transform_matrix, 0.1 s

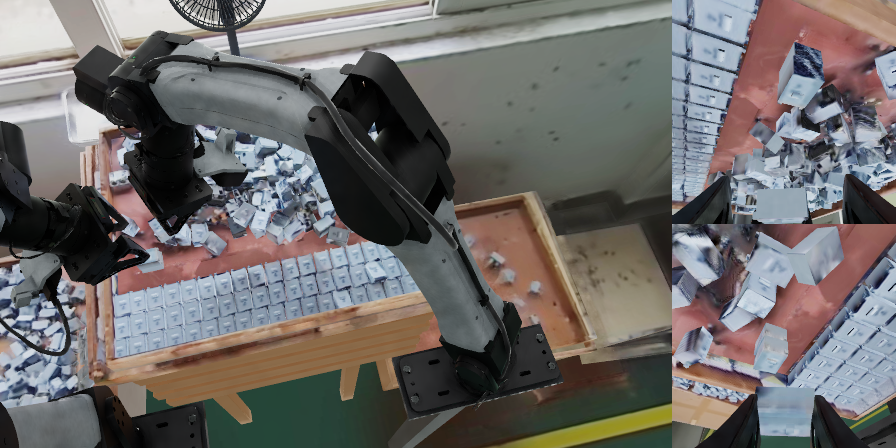R 262 127 109, -13 27 -96, -90 -43 0, 28. L 241 180 106, 18 -44 -88, 92 40 -1, 56. Camera -116 -6 737, 45 -11 -88, -22 -97 1
right matrix: 0.408 -0.904 -0.127 0.262 -0.864 -0.428 0.266 0.127 -0.295 0.001 -0.956 0.109; gripper: 0.028
left matrix: -0.352 0.918 0.184 0.241 0.807 0.397 -0.437 0.180 -0.474 -0.006 -0.880 0.106; gripper: 0.056

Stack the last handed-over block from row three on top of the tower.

right matrix: 0.396 -0.912 -0.103 0.264 -0.874 -0.409 0.263 0.131 -0.282 -0.014 -0.959 0.106; gripper: 0.017
left matrix: -0.352 0.918 0.182 0.241 0.807 0.396 -0.438 0.180 -0.474 -0.007 -0.880 0.106; gripper: 0.057
